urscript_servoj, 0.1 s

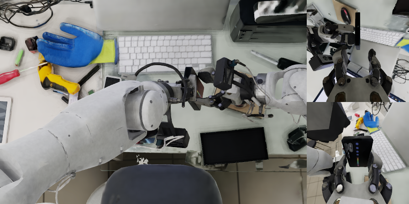R joints -145 26 131 -106 -3 -43 2, 391 -120 168, 10 91 -40, 96 -20 -21, 65. L joints -72 -89 48 -112 64 -12 8, 382 -71 235, 35 -42 -84, 12 90 -41, 59. Camera 179 -5 1166, 17 0 -98, 0 -100 0
servoj([-2.5272, 0.4583, 2.2943, -1.8477, -0.0459, -0.7419, 0.0392]) # right
rq_move(117) # right
servoj([-1.2617, -1.5572, 0.8371, -1.9559, 1.1116, -0.2175, 0.1460]) # left
rq_move(131) # left

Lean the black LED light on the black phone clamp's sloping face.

rq_move(203) # right
servoj([-1.2037, -1.5994, 0.8388, -1.9213, 1.1085, -0.2009, 0.1170]) # left
rq_move(132) # left
